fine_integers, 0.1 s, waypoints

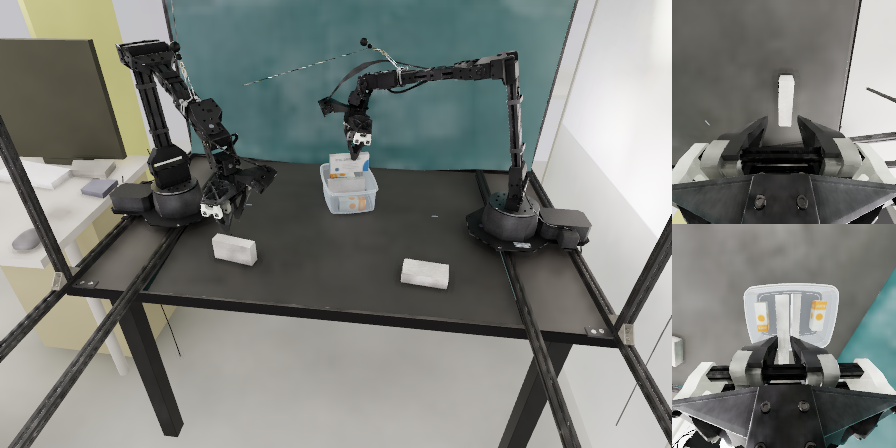R 148 -27 153, -5 16 -99, 96 29 0, 14. L -178 226 111, 3 -2 -100, -98 19 -3, 47. Camera -985 -125 665, 83 11 -55, 13 -99 0
14837,-2705,15267,-17813,-24112,-1498,1425,-17814,22607,11110,-19974,24173,-573,4728

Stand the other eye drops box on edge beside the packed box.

15049,-2708,15174,-17874,-24048,-1551,0,-18262,23294,10245,-19944,24331,-22,4604
